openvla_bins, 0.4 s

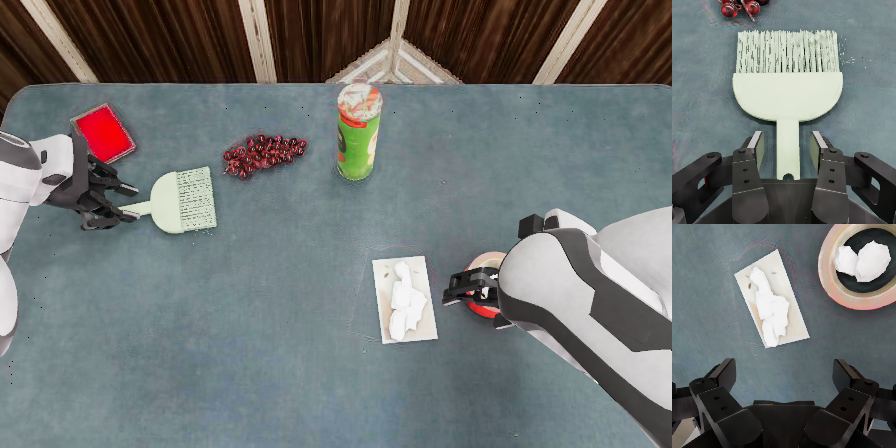R 197 123 713, -41 33 85, 87 41 26, 85. L -376 -37 897, 51 21 83, 20 91 -36, 42. Camera 859, 0 -36 -93

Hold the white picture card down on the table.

128 128 128 128 128 128 255 114 111 76 128 128 128 255
